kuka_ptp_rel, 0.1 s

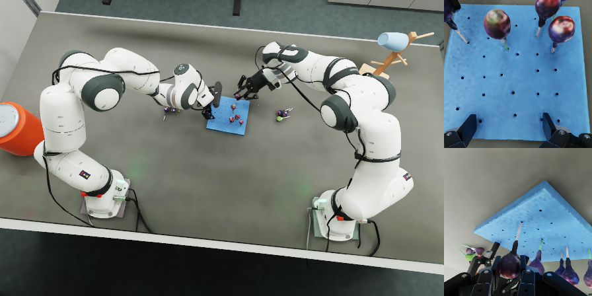R joints 32 40 -4 -99 66 121 35, 489 -41 85, -32 69 -65, -79 -57 -21, 27. L joints -25 32 -20 -123 -26 166 76, 429 73 18, -1 -37 -93, -100 5 0, 85. Camera -200 -5 1206, 34 2 -94, 9 -100 2

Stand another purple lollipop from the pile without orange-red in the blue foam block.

R: PTP_REL {A1 0.00, A2 0.12, A3 0.04, A4 -0.01, A5 0.08, A6 0.09, A7 -0.13}
R: GRIP(0.3)
L: GRIP(84.5)
